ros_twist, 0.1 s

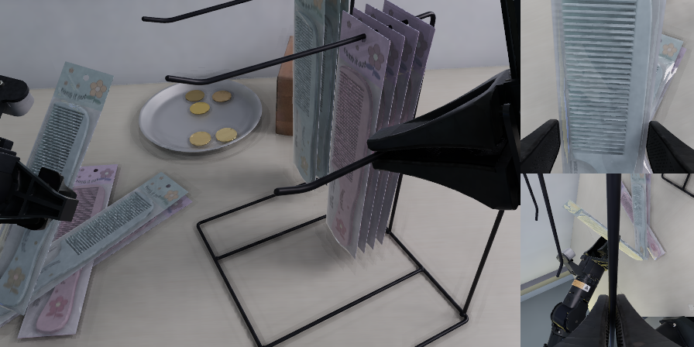R 197 -105 283, 43 78 -46, -43 -27 -86, 4. L 328 212 121, 60 -9 -79, -31 -94 -13, 60. Camera 5 -34 450, 72 3 -69, 0 -100 -4

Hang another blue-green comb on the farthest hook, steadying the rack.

right_twist: {linear: {x: 0.000, y: 0.000, z: 0.000}, angular: {x: 0.00, y: 0.00, z: 0.00}}
right_gripper: {position: 0.000}
left_twist: {linear: {x: -0.013, y: -0.032, z: 0.049}, angular: {x: -0.14, y: -0.51, z: -0.46}}
left_gripper: {position: 0.055}
